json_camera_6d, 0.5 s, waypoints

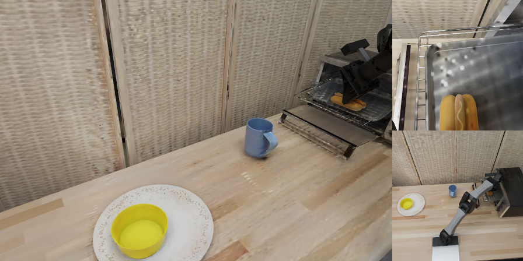R 508 -102 883, -28 36 89, 86 -32 39, 43. Camera 497, 2 -85 -52
{"arm": {"position": [0.508, -0.102, 0.883], "rotation": [-0.424, -0.878, 0.221, 0.863, -0.318, 0.393], "gripper": 0.043}}

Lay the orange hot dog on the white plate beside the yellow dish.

{"arm": {"position": [0.460, -0.153, 0.793], "rotation": [-0.428, -0.888, 0.167, 0.864, -0.348, 0.363], "gripper": 0.033}}
